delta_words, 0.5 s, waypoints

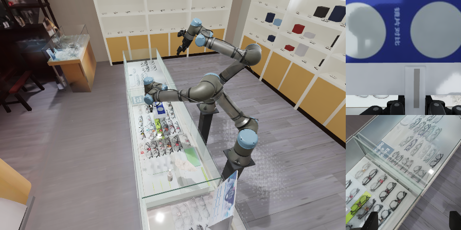R 67 611 1494, -38 88 28, 59 0 81, 88. L -196 985 1141, 0 100 0, 25 0 -97, 24. Camera 1023, 0 67 74, 100 0 0

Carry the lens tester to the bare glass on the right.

R right 0 tipaway 0 L left 1 down 3 cw 1 close 24
